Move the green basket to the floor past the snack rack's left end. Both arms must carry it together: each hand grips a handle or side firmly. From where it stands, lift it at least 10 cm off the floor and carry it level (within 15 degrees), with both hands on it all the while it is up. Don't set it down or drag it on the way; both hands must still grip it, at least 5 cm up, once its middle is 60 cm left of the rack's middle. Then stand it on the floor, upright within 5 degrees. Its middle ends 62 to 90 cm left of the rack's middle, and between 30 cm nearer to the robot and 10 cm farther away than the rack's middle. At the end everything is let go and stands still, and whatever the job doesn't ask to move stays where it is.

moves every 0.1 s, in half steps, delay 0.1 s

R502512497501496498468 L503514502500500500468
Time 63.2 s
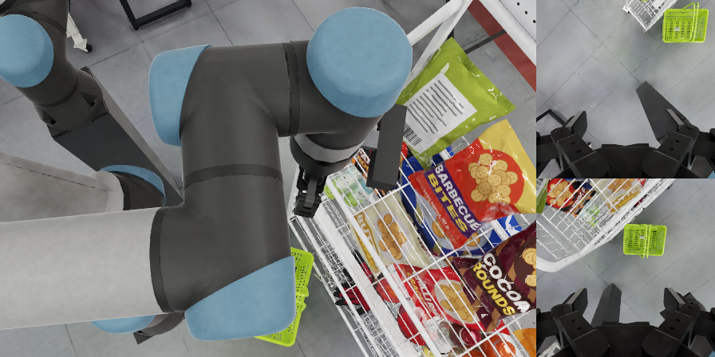C574 R517639291497600502478501402085 L459638398501600499475499403085

R501524494504492497468 L508526502500500500468
R504556484508482493468 L517564507498500499468
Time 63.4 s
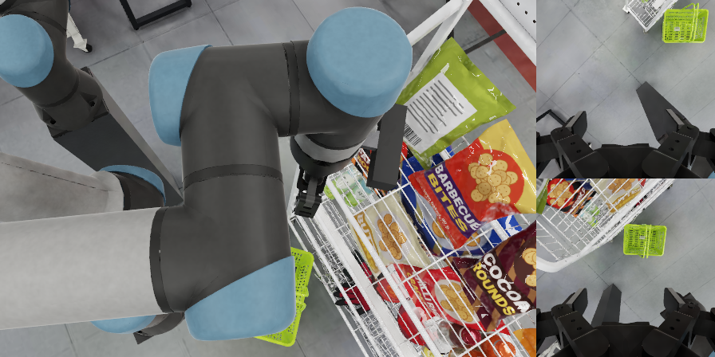C574 R517640290498600502479501402085 L459638398502600499475499403085

R505586475513472489490 L525596509
R506620464518462485482 L531638510496500500481
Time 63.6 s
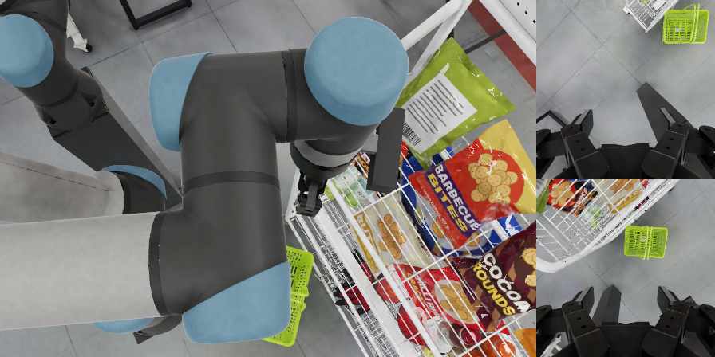C574 R518643290499600503483503402057 L461642398502600498475499403057

R508648456520454481500 L536670509
R509668450523446479500 L536694506494500499500
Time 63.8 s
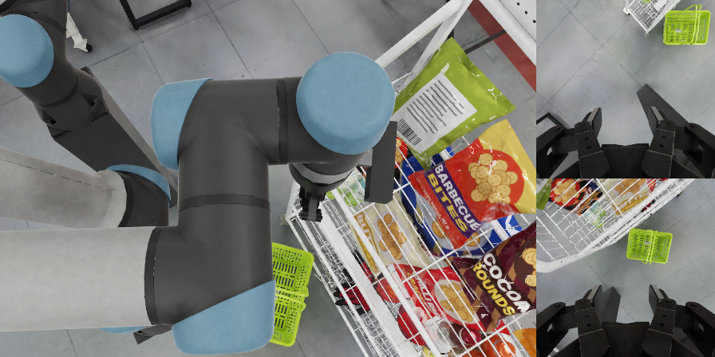C574 R518650287502600507491508401053 L463650399502600498475498403053

R509680448524444477500 L535710503494500499500
R510686446525442475500 L531718497494500499500
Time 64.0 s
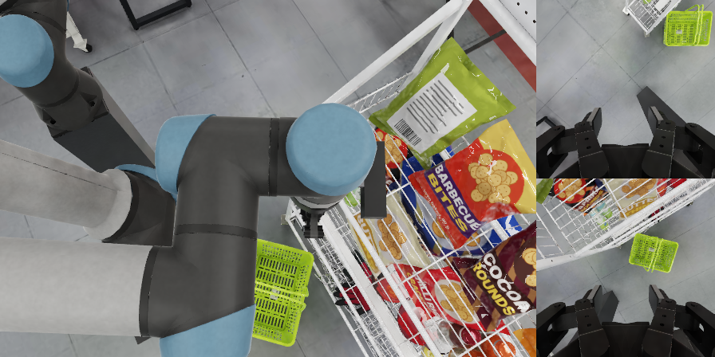C574 R519660284505599513503513401053 L466662399503600496475497403053

R508690445525440475500 L527722492494500499500
R508690445525442475500 L521724487494500499500
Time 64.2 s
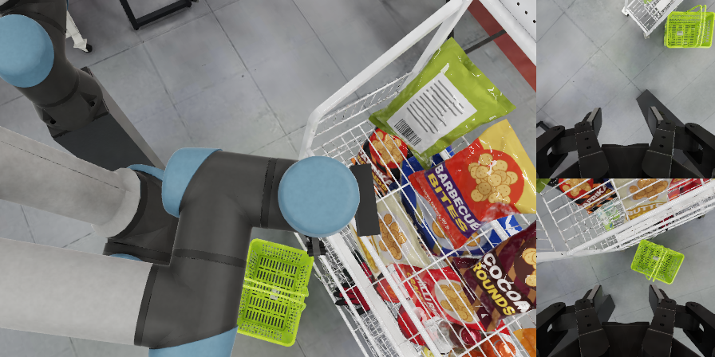C574 R520671281508598519516517403053 L468675399503600495475496403053

R507692447525442475500 L517726482494500499500
R507692447524444477500 L512726475494500499500
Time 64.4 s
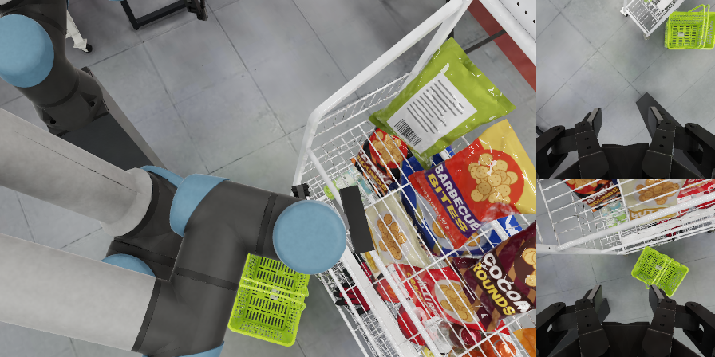C574 R521683277511596525529521407053 L470688398504600494475495403053

R507692447524444477500 L506724469494500499500
R504690447524446477500 L503724463494500499500
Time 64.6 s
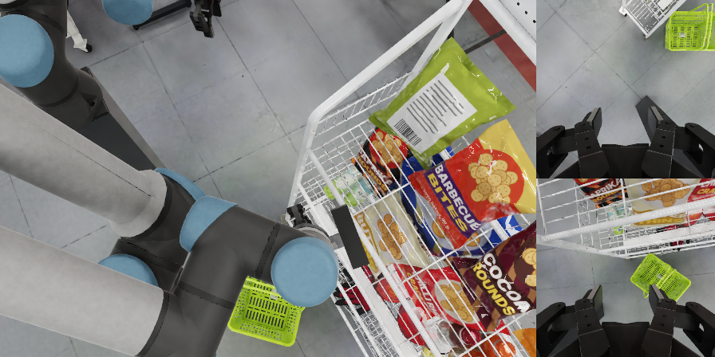C574 R522694274512594531541524412053 L472701397505600493475494403053

R504690447525448480500 L499722456494500499500
R503690449525450480500 L495720451494500499500
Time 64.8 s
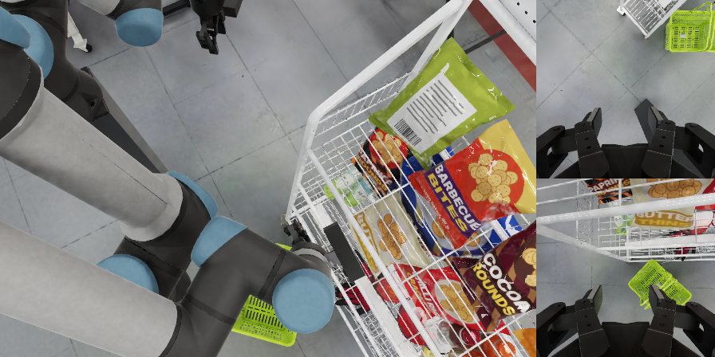C574 R523706270512592537552526419053 L473715395505599491475493403053

R503690449522450480500 L493720446
R502690451522452480500 L491718442496500500500
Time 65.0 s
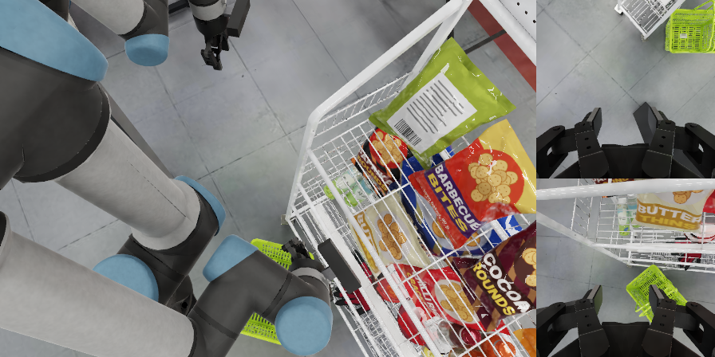C574 R524717266512590543561527426053 L473728392506599490475492404053

R502690451522454480500 L488716439496500500500
R502690451521458482500 L486714435
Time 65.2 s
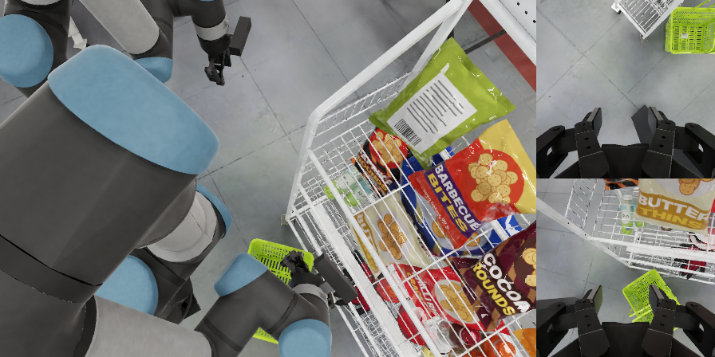C574 R524731262511587549571528436053 L473744387506599489475491404053

R502690451520460484500 L483714431496500500500
R503690449518462485500 L482712426
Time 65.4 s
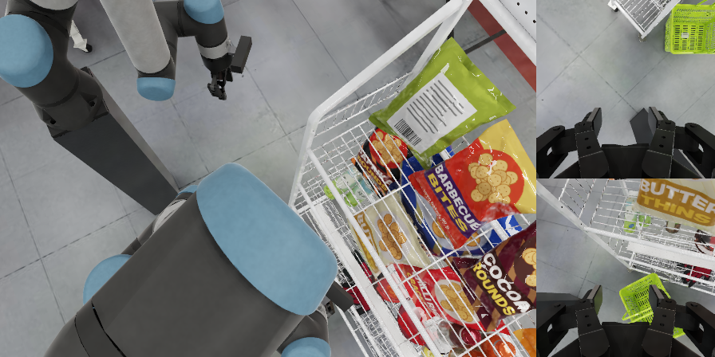C574 R525740260510585552576528441053 L473754384506599489475491404053

R506692448518464485500 L482712421496500500500
R506692448515466485500 L482710417
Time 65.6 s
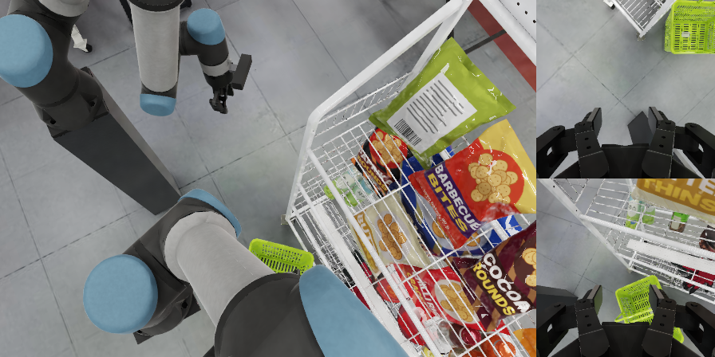C574 R525751256508582556581527449053 L472767380507599488475490404053

R506692448515468485500 L484708413
R506692448514470487500 L483706411496500500500
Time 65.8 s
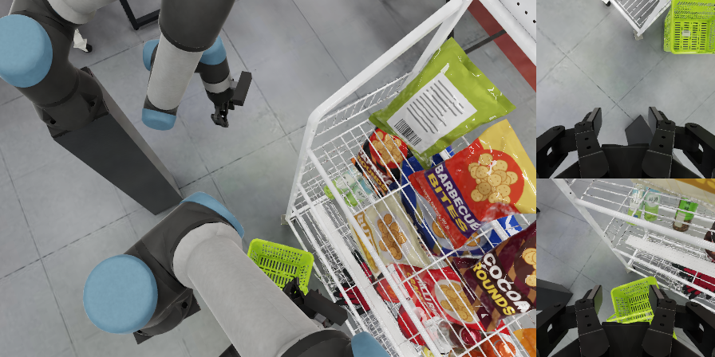C574 R526765252506580560587526457053 L472782373507599487475489404053

R507692447513474489500 L483706406
R505692446512476491500 L485704403
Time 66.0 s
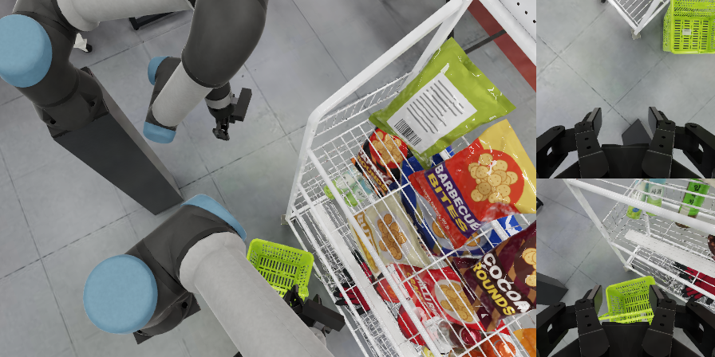C574 R527774250505579562589525462053 L472791369507599486475489404053

R505690446511478492500 L486702398
R505690446508482493500 L489698396
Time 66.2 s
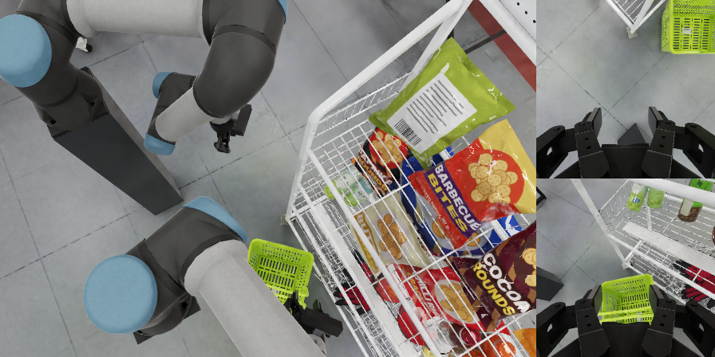C574 R527785246503577564591523467053 L471803363507599486475488404053

R507690447507484495500 L491696392
R507690447506488497500 L497692386
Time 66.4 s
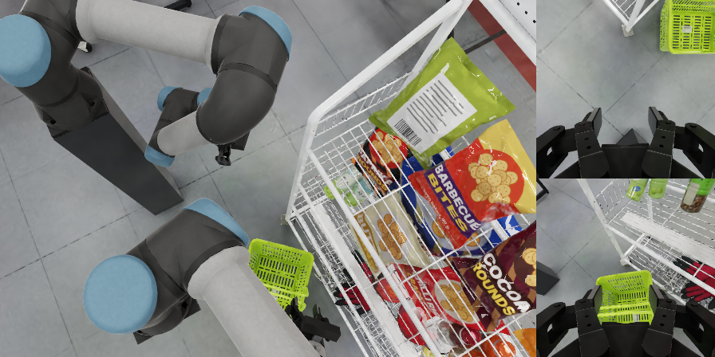C574 R528797242502576565593523470053 L471815357507599485475488404053

R506690448505490496500 L502690382
R506690448504494497500 L509686377
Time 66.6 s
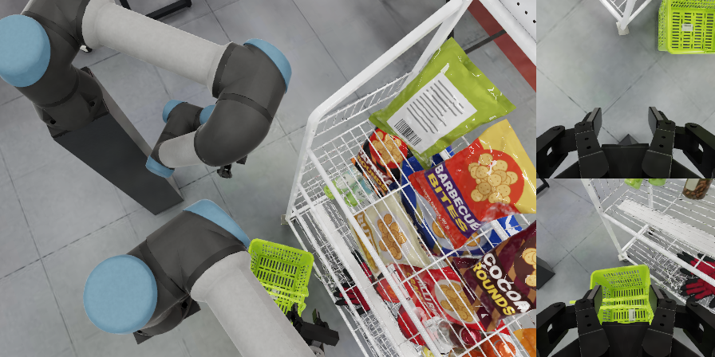C574 R529808239501575566594522473053 L471827350507599485474488404053

R506690448 L515682374500500500500
R507690447 L527676369
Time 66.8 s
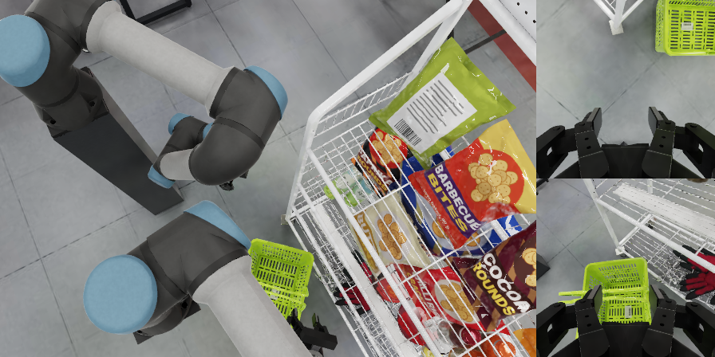C574 R530819235501575566594521474053 L473838342507599485474487404053

R507690447 L538668366
R507690447 L556656362
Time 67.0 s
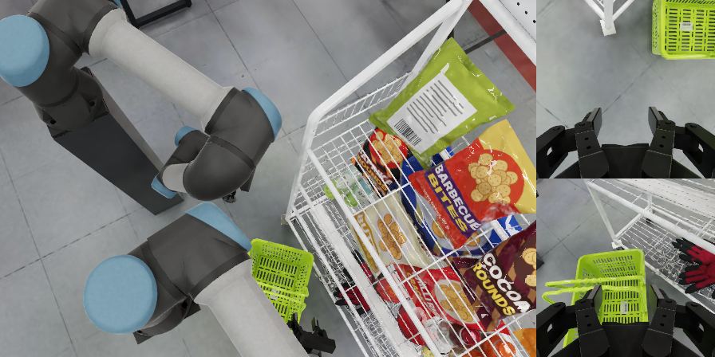C574 R530831232501575566594521475053 L475848334508599485474487404053

R507688447 L571646359
R505680450 L586622365
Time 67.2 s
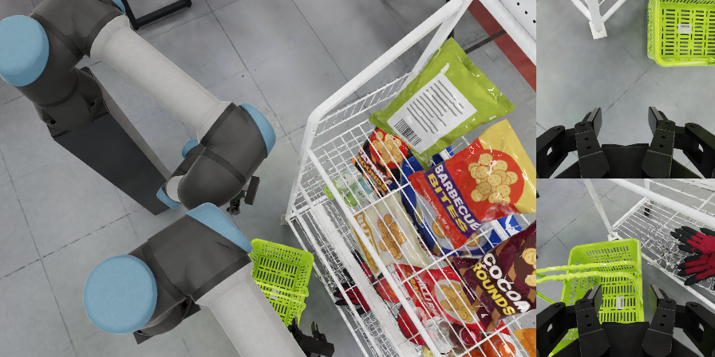C574 R531842228501575566594521475053 L479858325508599485474487404053

R506672453 L601604371
R503654458 L602576390
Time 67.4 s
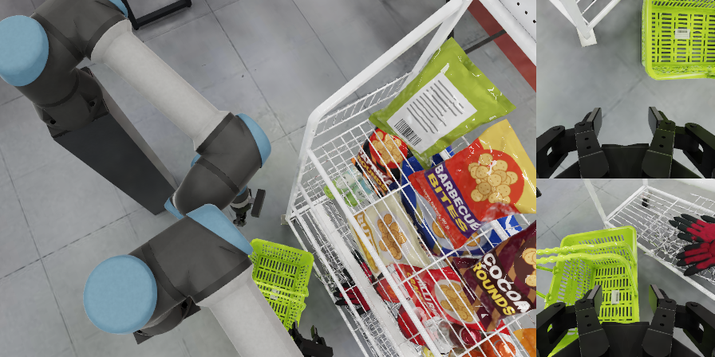C574 R532853225501575566594521475053 L484865317508598485474487404053

R502636464 L603556406
R501606473 L584536432
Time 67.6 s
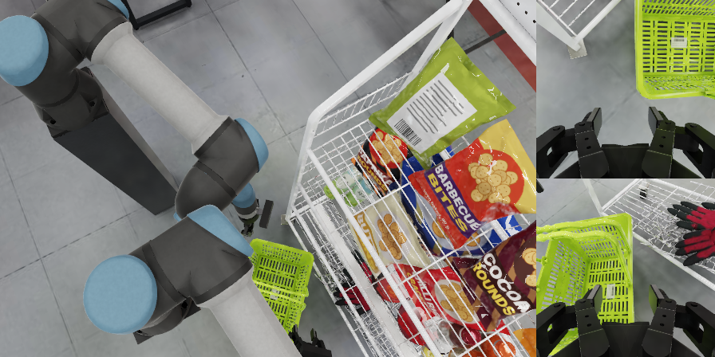C574 R532862222501575566594521475053 L491869310508598485474487404053

R499580481 L566524452
R499552490 L542514473
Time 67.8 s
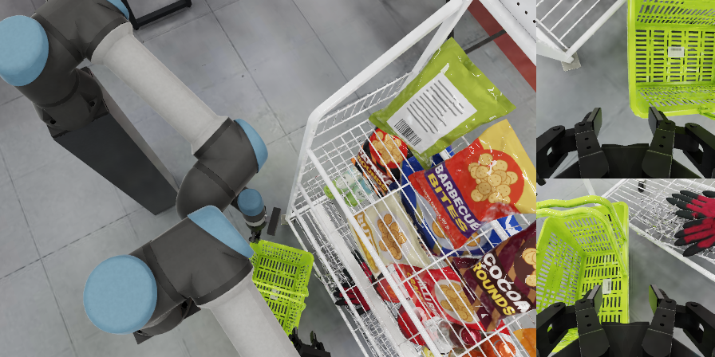C574 R533868220501575566594521475053 L497871306508598485474487404053

R497532496 L523510488
R496518500 L511506497
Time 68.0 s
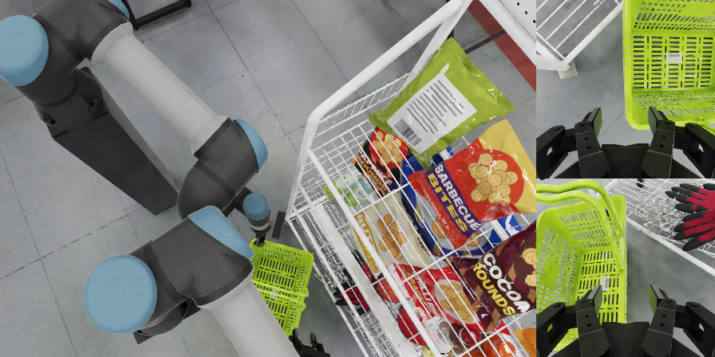C574 R533871219501575566594521475053 L500871304508599485474487404053

R496508503 L501506503
R495504504 L497504505
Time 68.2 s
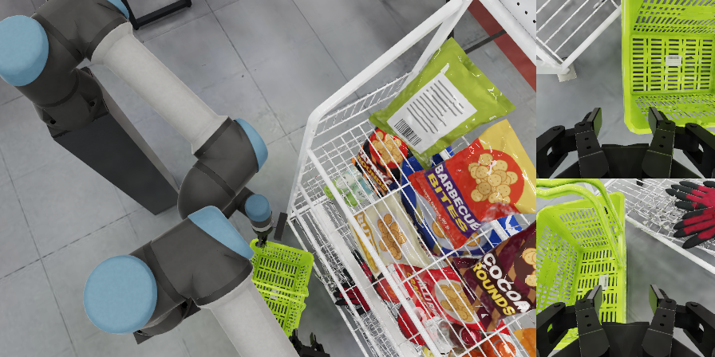C574 R533872219501575566594521475053 L500871303508599485474487404053

R494502506 L496504507
R495502504 L496504507
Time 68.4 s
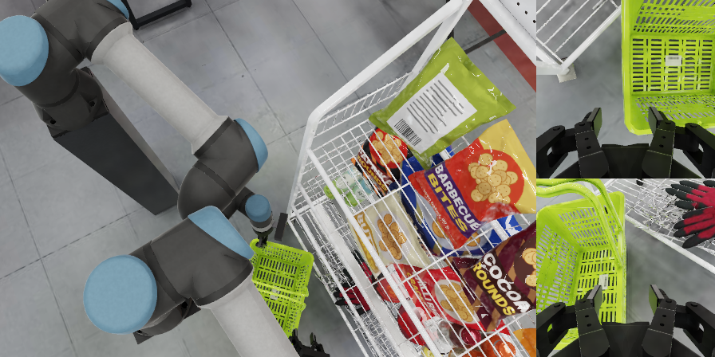C574 R533872219501575566594521475053 L500872303508599485474487404053

R495502504 L497504505
L496502503
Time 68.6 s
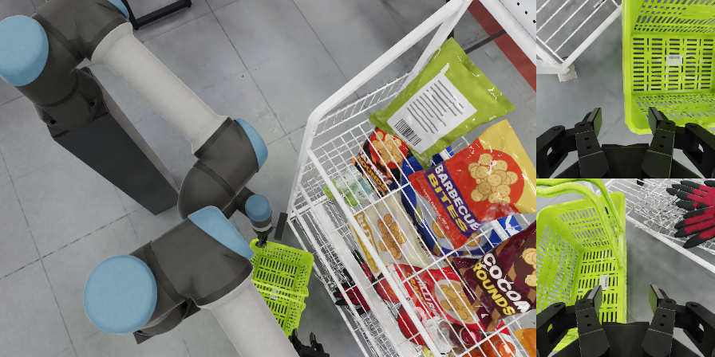C574 R532872220501575567594522475053 L500872304507599485474487404053

hold
hold
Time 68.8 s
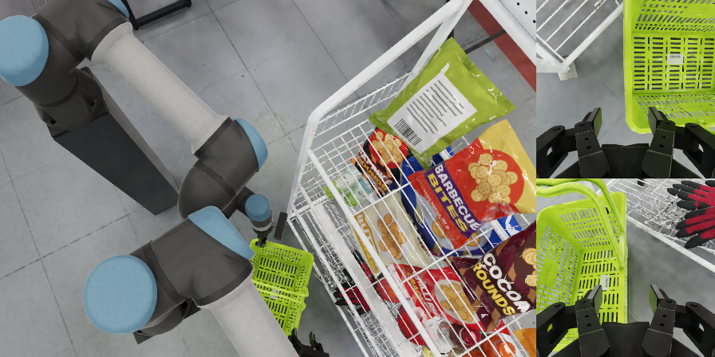C574 R532873220501575567594522475053 L499872304507599485474488404053

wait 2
R499510506 L499512497499500502500
R496522511 L498526495500500504500
R493546521500498500500 L497552489501500507500
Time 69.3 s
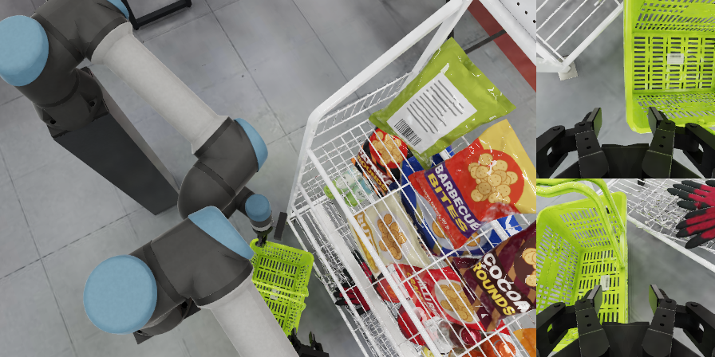C574 R532873220501575567594522475053 L499873304507599485474487404053

R491566532 L497572485502500508500
R490578535 L497584485501500507500
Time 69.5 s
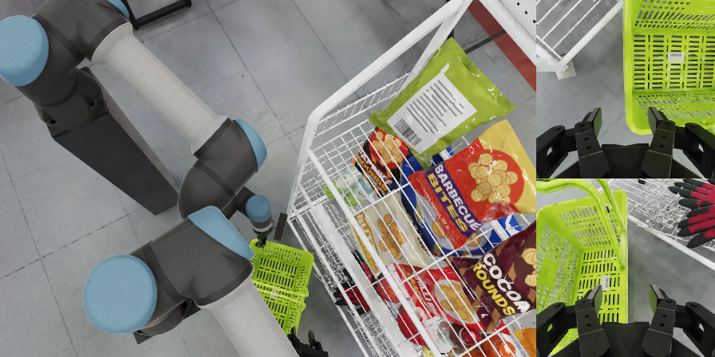C574 R531876221500575567594522475053 L499876303505599485475487404053

R490584538 L498590483502500505500
R491578536 L497584485
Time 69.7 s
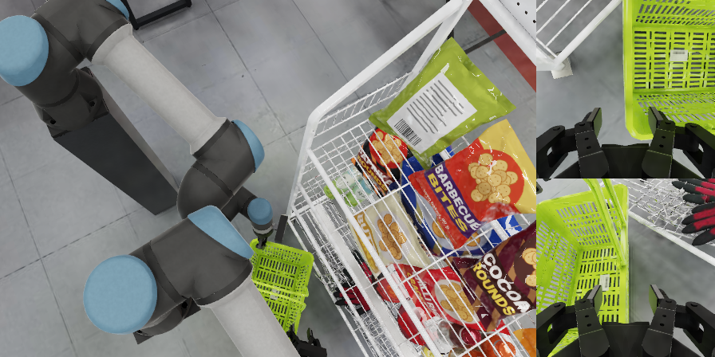C574 R531881224500575567594522475053 L499881303504599486475487404053

R491572532 L499578486
R494556527 L500560488
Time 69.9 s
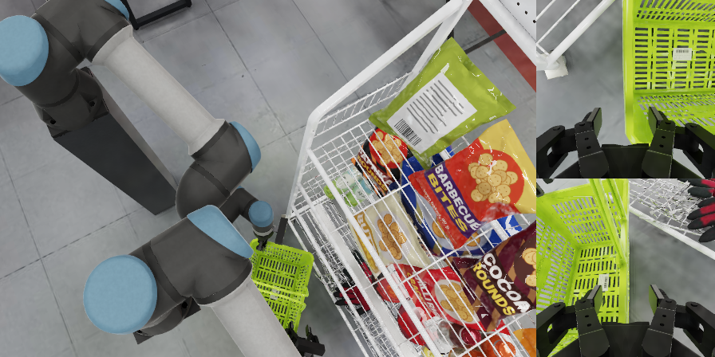C574 R530886226500575567595522476053 L499887302503599486475487404053

R496542520 L499546490
R499528513 L499530493
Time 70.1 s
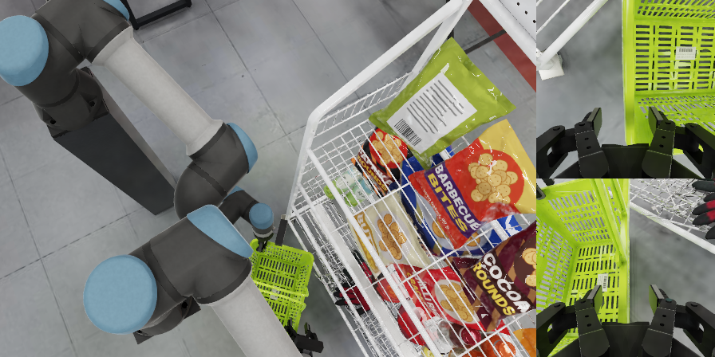C574 R529889227500575567595522476053 L499890301503599486475488404053

R500516509 L499518493
R502508505 L500510496
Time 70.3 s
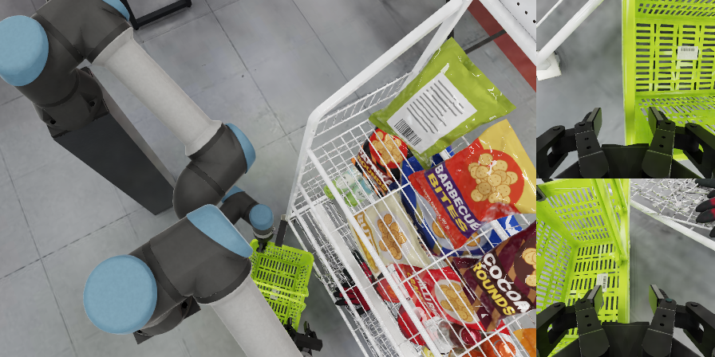C574 R529891228500575567595522476053 L499892301503599486475488404053

R501504503 L500504496
L500502496
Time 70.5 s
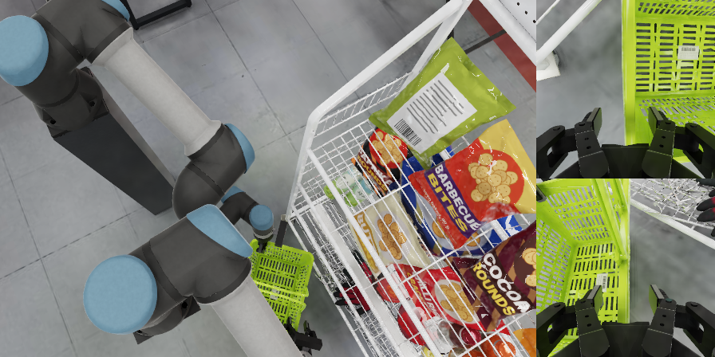C574 R529891228500575567595522476053 L499892301503599486475488404053

hold
hold
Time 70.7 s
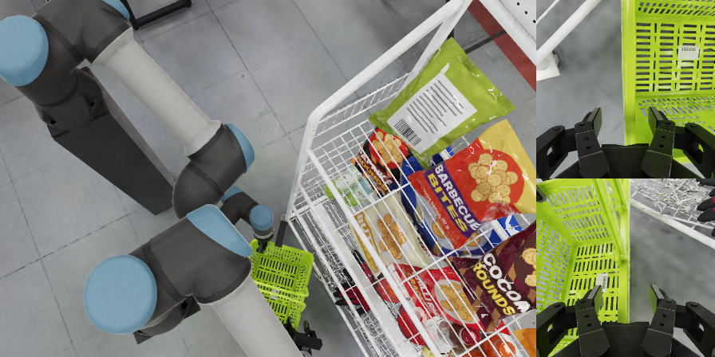C574 R529891228500575567595522476053 L499892301503599486475487404053

hold
hold
hold
